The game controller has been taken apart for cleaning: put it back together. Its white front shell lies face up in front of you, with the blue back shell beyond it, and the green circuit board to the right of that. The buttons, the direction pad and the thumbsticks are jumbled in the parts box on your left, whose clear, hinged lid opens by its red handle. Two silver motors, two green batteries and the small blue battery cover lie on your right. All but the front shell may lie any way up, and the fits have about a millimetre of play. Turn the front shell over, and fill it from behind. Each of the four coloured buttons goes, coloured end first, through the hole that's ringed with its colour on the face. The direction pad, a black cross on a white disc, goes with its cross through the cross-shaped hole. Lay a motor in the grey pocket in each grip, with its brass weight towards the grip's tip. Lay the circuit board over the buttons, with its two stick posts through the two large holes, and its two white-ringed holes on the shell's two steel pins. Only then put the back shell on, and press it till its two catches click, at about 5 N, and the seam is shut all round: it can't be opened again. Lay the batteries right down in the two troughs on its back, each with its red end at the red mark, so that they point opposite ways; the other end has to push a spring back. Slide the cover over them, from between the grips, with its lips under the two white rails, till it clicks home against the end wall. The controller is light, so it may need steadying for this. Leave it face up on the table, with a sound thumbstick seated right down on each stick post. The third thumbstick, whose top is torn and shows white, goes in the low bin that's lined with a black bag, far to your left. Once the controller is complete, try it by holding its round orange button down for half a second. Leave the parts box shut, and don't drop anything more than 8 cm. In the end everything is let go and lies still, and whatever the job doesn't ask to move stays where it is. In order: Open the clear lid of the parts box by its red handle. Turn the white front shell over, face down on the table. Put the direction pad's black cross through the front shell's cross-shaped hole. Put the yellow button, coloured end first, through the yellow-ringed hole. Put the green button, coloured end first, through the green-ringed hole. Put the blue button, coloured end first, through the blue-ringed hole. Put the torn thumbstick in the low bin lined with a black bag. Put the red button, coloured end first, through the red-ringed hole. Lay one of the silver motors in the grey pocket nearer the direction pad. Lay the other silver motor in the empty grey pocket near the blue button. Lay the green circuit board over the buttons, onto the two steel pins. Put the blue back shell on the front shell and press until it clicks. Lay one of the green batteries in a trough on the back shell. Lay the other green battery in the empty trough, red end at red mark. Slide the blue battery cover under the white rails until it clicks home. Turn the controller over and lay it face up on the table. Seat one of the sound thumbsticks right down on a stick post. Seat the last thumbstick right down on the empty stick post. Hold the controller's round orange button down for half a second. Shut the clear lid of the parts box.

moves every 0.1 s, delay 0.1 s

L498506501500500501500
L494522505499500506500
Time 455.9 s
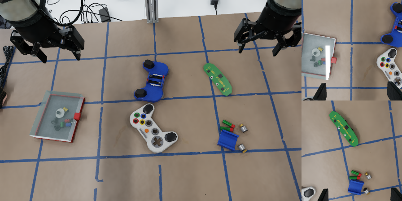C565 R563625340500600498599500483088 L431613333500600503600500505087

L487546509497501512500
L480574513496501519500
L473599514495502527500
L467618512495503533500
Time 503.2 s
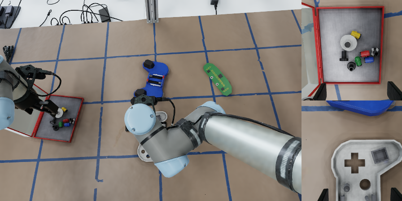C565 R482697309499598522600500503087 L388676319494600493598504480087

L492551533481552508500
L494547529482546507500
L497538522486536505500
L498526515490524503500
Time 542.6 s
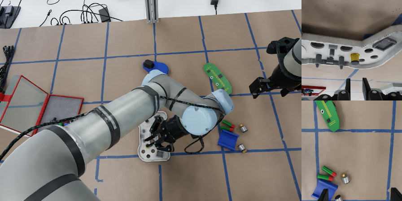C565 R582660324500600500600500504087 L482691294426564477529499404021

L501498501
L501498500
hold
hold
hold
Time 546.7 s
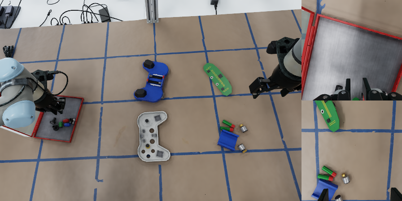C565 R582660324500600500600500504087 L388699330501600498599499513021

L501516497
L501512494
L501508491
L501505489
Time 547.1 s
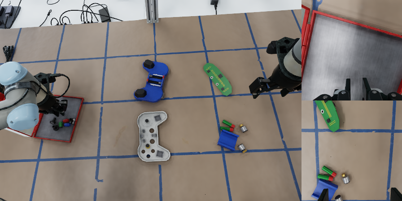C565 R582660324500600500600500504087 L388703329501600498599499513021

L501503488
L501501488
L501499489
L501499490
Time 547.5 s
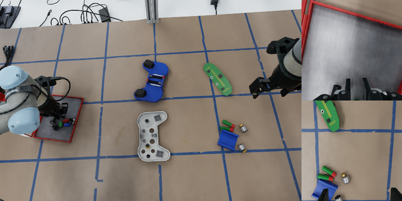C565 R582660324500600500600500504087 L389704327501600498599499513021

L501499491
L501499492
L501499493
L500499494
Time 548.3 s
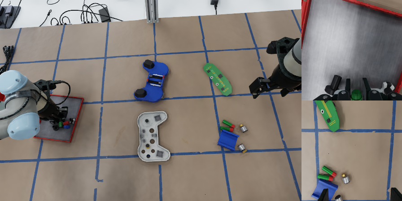C565 R582660324500600500600500504087 L389704323501600498599499513021

L500499496
L500499496
L500499496
L500499496
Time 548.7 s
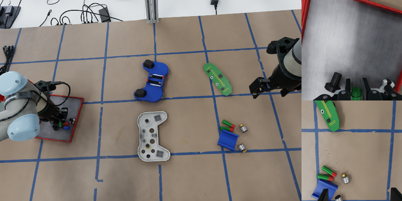C565 R582660324500600500600500504087 L390704322501600498599499513021

L500499496
L500499496
L500499496
L500499497
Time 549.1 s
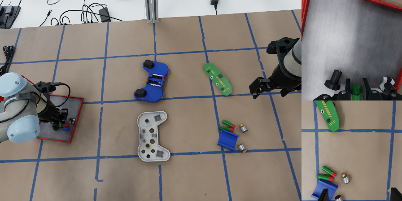C565 R582660324500600500600500504087 L390704321501600498599499513021

L500499498
hold
hold
hold
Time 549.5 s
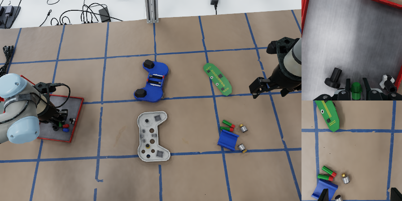C565 R582660324500600500600500504087 L390704320501600498599499513021

hold
hold
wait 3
L500500500500500500479
L500500500500500500479
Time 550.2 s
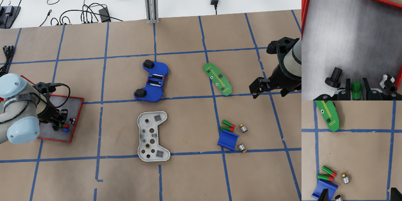C565 R582660324500600500600500504087 L390704320501600498599500513021

L500500500500500500479
hold
L500500500500500500483
L500500500500500500483
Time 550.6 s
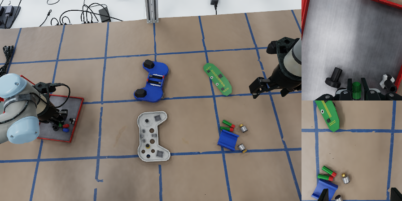C565 R582660324500600500600500504087 L390704320501600498599500513016

L500494500500500500483
L500488500
L500483500
L500478501
L500479501
L500477500
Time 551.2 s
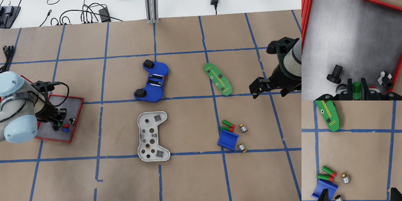C565 R582660324500600500600500504087 L390701320501600498599500513016

L500477500
L500479500
L500484501
L499490501
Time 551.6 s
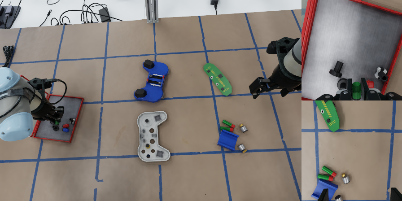C565 R582660324500600500600500504087 L390695320501600498599500513016

L499494501
L499497501
hold
hold
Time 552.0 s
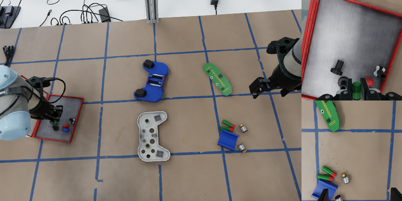C565 R582660324500600500600500504087 L390694320501600498599500513016

hold
L505500501499499499490
L517503502497496494490
L537506504494492488490
L560508506489486480490
L583507507484480473490
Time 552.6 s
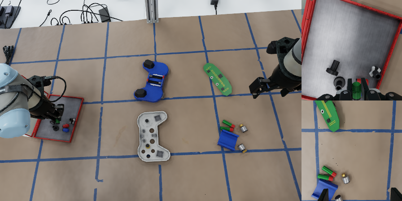C565 R582660324500600500600500504087 L393694321505600496599496516016

L602502507477474468490
L617494507470469465490
L626484507463465464490
L629473508457462465490
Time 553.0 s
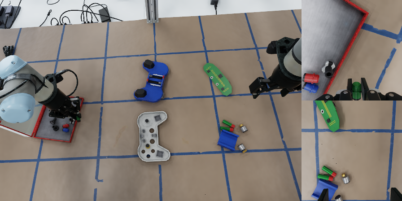C565 R582660324500600500600500504087 L415694323532593484590476537016

L626465510453461467490
L618459513450462471490
L606457516450465476490
L591459518453469480490
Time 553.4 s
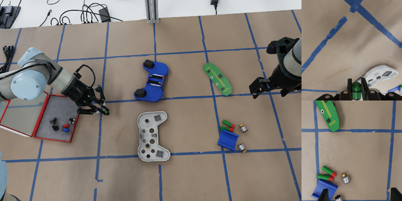C565 R582660324500600500600500504087 L446687325564570469564474572016

L573465518460475485490
L553474514469482490490
L534484510480489494490
L520491506488494496490
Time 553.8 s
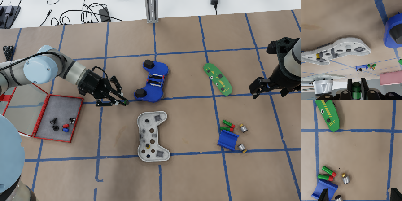C565 R582660324500600500600500504087 L464678330580548465543494590016

L511496503494497498490
L506499501497498499490
L504501500
L503502499
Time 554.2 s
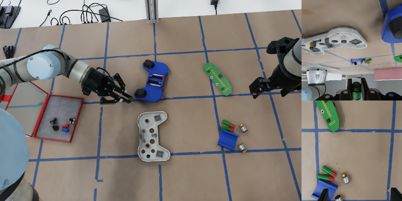C565 R582660324500600500600500504087 L468676331583544465540499592016

L502502499
L501502498
hold
hold
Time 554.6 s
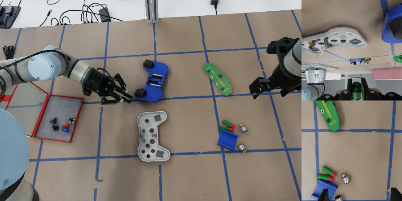C565 R582660324500600500600500504087 L468676331583544465539500592016

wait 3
R497501502
R488502508502502502500
R473505517504504503500
R455507527507507505500
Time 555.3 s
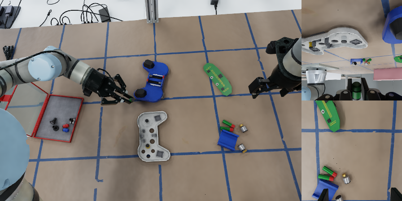C565 R581661324500600501600500503087 L468676330583544465539500592016

R436509535509510508500
R416510540511513510500
R397511541512514514500
R380511539512516517500
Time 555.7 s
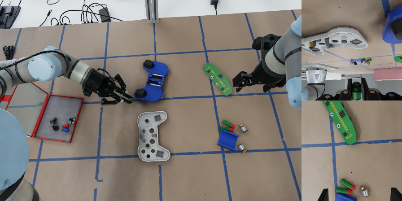C565 R567663332495600508600506496087 L468676330583544465539500592016

R403509528509512514500
R393508523508512516500
R384507515506512519500
R368507508505512522500
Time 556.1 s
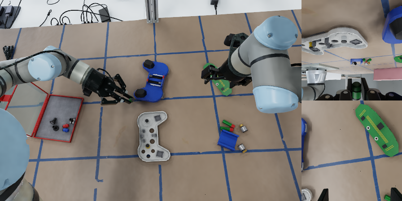C565 R541665339484597517597519485087 L468676330583544465539500592016

R393505503503510518500
R388504495502509519500
R386503487500509520500
R382503479498508522500
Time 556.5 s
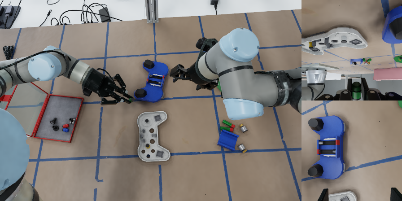C565 R513667340470593523591535478087 L468676330583544465539500592016

R383502473497507522500
R393501469495506520500
R411501470495505517500
R434500475496503512500
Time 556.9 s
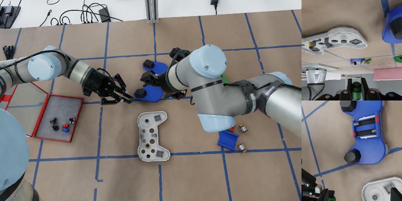C565 R486667335456587523582550471087 L468676330583544465539500592016

R458500483497502508500
R476500490498501505500
R488500495
R494500498
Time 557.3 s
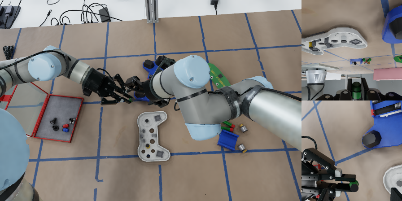C565 R474667330449583522577555468087 L468676331583544465539500592016

R497500499
hold
hold
hold
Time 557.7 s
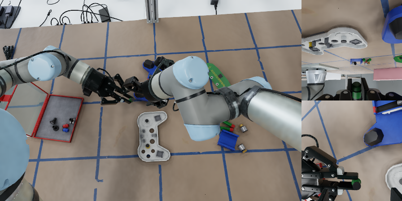C565 R473667329448583521576556467087 L468676331583544465539500592016

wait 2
R498502501501500500460
R497503502501500500460
R496505502501500500460
R495506502
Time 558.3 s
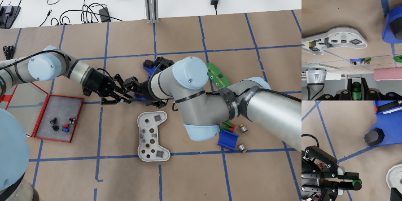C565 R472667329448583522576556468082 L468676331583544465539500592016

R496505501500500500460
R497504501500500500467
R497504501500500500481
R497504501500500500480
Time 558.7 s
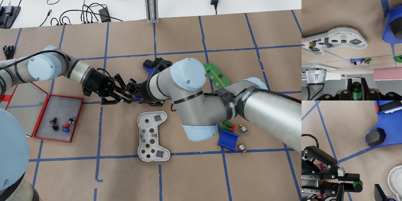C565 R471669330448583522576556468044 L468676331583544465539500592016

R497504501500500500487
R498504501
R498504501
R498504501
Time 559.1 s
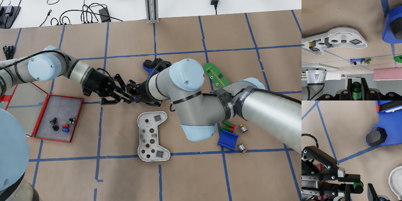C565 R470670330448583522576556468028 L468676331583544465539500592016

R498504501
R498504501
R498504502
R498504502
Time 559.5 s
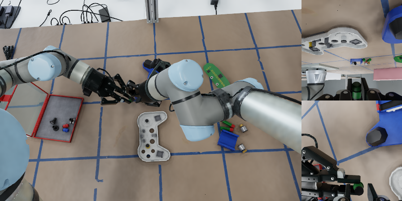C565 R470670330448583522576556468028 L468676330583544465539500592016

R498503501
R498503501
R499503501
R499503501
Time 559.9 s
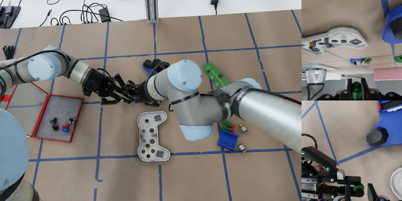C565 R469671330448583522576556468028 L468676330583544465539500592016

R499502501
hold
hold
hold
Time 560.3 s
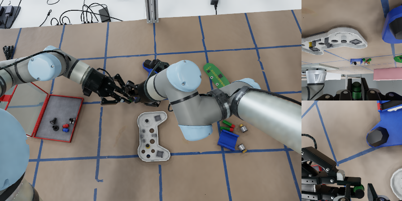C565 R469672331448583522576556468028 L468676330583544465539500592016

hold
R501500500500500500472
R501500500500500500472
R500500500500500500472
hold
